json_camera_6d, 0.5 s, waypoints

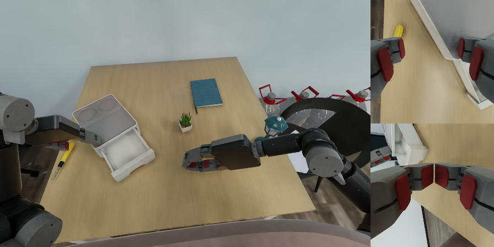R -4 153 673, -81 27 52, 57 57 59, 6. L -411 81 704, -4 29 96, 99 -13 9, 106. Base. Head -7 52. Camera 697, 0 -62 -79
{"right": {"position": [-0.004, 0.153, 0.673], "rotation": [0.136, -0.777, 0.614, 0.574, 0.567, 0.590], "gripper": 0.006}, "left": {"position": [-0.411, 0.081, 0.704], "rotation": [-0.150, -0.949, 0.278, 0.988, -0.131, 0.086], "gripper": 0.106}, "base": [0.000, 0.000, 0.000], "head": [-0.121, 0.899]}

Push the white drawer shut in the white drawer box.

{"right": {"position": [-0.004, 0.153, 0.673], "rotation": [0.137, -0.777, 0.614, 0.572, 0.568, 0.591], "gripper": 0.005}, "left": {"position": [-0.409, 0.086, 0.700], "rotation": [-0.161, -0.947, 0.277, 0.986, -0.139, 0.096], "gripper": 0.106}, "base": [0.000, 0.000, -0.001], "head": [-0.120, 0.898]}
